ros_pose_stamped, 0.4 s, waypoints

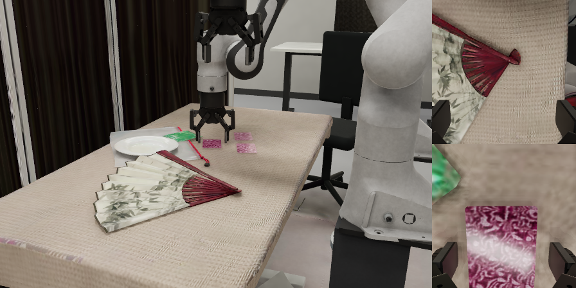R 503 -72 15, -1 0 -100, -92 -39 1, 74. L 329 253 304, 0 0 -100, -100 -1 0, 85. Camera -15 1130 422, 37 -88 -31, -92 -39 0
right_pose: {position: {x: 0.5034, y: -0.0724, z: 0.0150}, orientation: {x: 0.833, y: -0.553, z: -0.004, w: 0.002}}
right_gripper: {position: 0.0741}
left_pose: {position: {x: 0.3286, y: 0.2528, z: 0.3041}, orientation: {x: 0.711, y: -0.703, z: 0.002, w: 0.001}}
left_gripper: {position: 0.0849}

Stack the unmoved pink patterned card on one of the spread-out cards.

right_pose: {position: {x: 0.5046, y: -0.0734, z: 0.0142}, orientation: {x: 0.835, y: -0.551, z: -0.001, w: -0.001}}
right_gripper: {position: 0.0491}
